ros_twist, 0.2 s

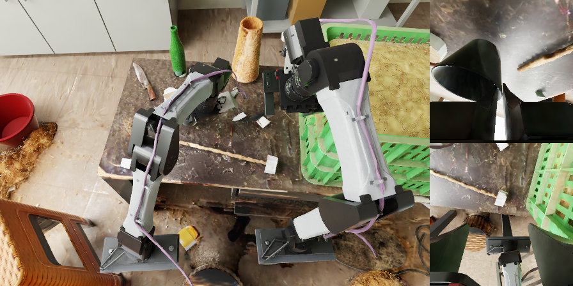R 271 -181 302, 45 -1 -89, 0 -100 1, 87. L 402 70 91, 19 15 -97, -93 -29 -22, 7. Camera -106 19 850, 48 -2 -88, -5 -100 0

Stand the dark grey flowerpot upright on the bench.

right_twist: {linear: {x: 0.000, y: 0.000, z: 0.000}, angular: {x: 0.00, y: 0.00, z: 0.00}}
right_gripper: {position: 0.087}
left_twist: {linear: {x: -0.020, y: 0.012, z: -0.058}, angular: {x: 0.04, y: -0.02, z: 0.03}}
left_gripper: {position: 0.000}
